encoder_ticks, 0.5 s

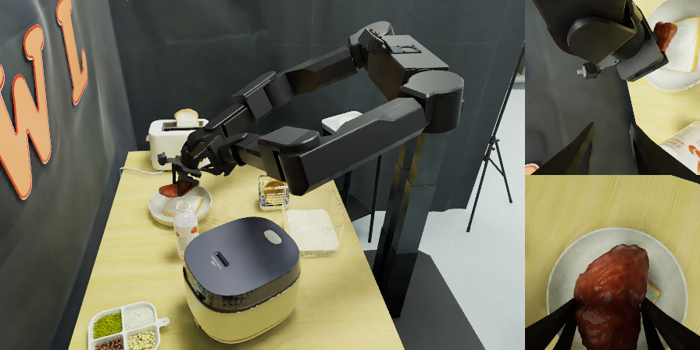R joints -63 11 80 -48 -73 -19 46, 645 -83 97, 45 14 -88, 29 -96 -1, 60. L joints 81 -26 -108 92 10 -1 -39, 562 9 247, 78 -40 -48, -43 22 -88, 35. Camera 498 1072 922, -9 -82 -56, -99 11 0
1336,2174,2961,1506,1221,1835,2566,60,2973,1756,822,3091,2164,2037,1603,35

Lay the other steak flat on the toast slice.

1337,2168,2965,1522,1224,1837,2568,53,3061,1665,847,3178,2217,1982,1608,36
